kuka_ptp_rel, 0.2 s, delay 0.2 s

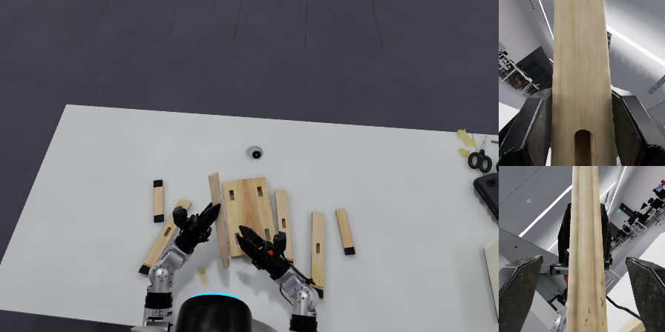R joints 2 -4 -3 -16 66 42 40, 266 -16 182, 50 74 45, 67 -1 -74, 58. L joints -7 7 3 -13 -78 33 -27, 319 44 228, 60 -60 53, -68 -4 73, 34. Camera -30 -50 1043, 49 3 -87, 6 -100 0

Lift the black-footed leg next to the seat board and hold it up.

R: PTP_REL {A1 0.00, A2 0.00, A3 -0.05, A4 -0.13, A5 0.10, A6 0.10, A7 -0.12}
R: GRIP(58.0)
L: PTP_REL {A1 -0.01, A2 0.30, A3 -0.18, A4 0.04, A5 -0.08, A6 -0.22, A7 0.02}
L: GRIP(0.0)
